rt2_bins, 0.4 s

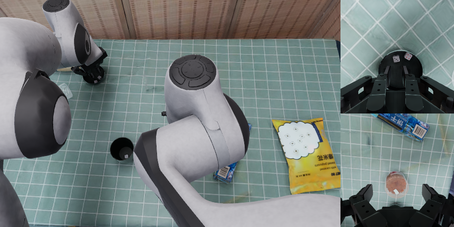R 335 -46 203, 0 0 -100, -100 -6 0, 85. L 640 290 31, 0 0 -100, -71 70 0, 21. Camera 141 -27 850, 37 3 -93, 2 -100 -3

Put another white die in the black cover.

0 128 128 128 128 128 128 0 128 128 128 128 128 128 191
